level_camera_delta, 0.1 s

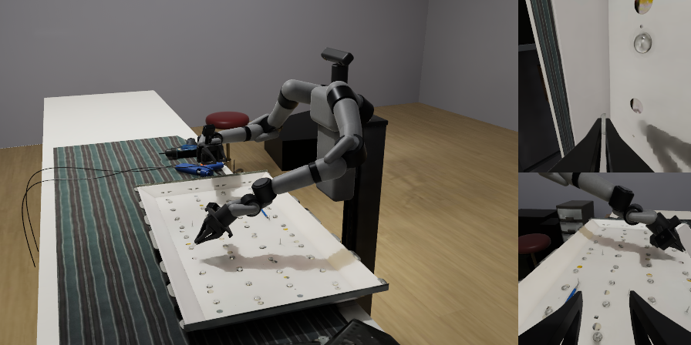R -143 620 1828, 52 7 -85, -86 0 -52, 39. L -182 735 1419, -74 64 -20, 61 77 18, 3. Camera 812, 0 34 94, 100 0 0

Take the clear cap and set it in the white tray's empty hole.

R499499500499501500501 L497510495500499500497
